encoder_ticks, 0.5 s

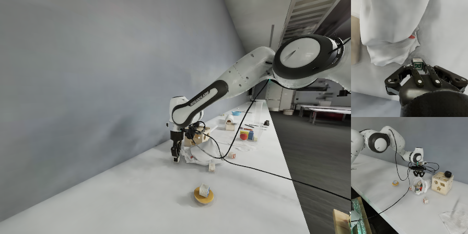R joints -5 43 14 -87 -13 129 -18, 709 74 23, 1 0 -100, -54 84 0, 30. Camera 222 522 391, 73 -65 -19, -66 -75 2
1989,2537,2207,1064,1898,3517,1841,30

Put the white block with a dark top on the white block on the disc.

1980,2395,2229,909,1921,3526,1884,0
